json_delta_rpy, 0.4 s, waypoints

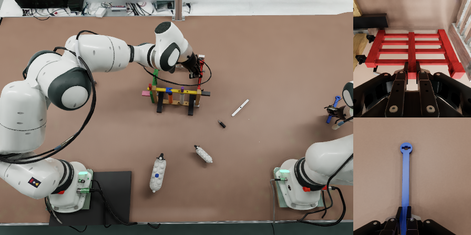R 302 -795 17, 30 -19 -94, -54 -84 0, 11. L 488 -94 121, -6 -49 -87, 99 -14 1, 15. Camera -85 30 1055, 34 0 -94, -1 -100 0

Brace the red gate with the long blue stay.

{"right": {"position": {"x": 27.2, "y": 14.6, "z": 47.8}, "rotation": {"roll": 4.0, "pitch": -3.3, "yaw": -2.5}, "grip": 0.00}, "left": {"position": {"x": 0.2, "y": 0.0, "z": 0.1}, "rotation": {"roll": 0.1, "pitch": 0.4, "yaw": 0.3}, "grip": 0.00}}
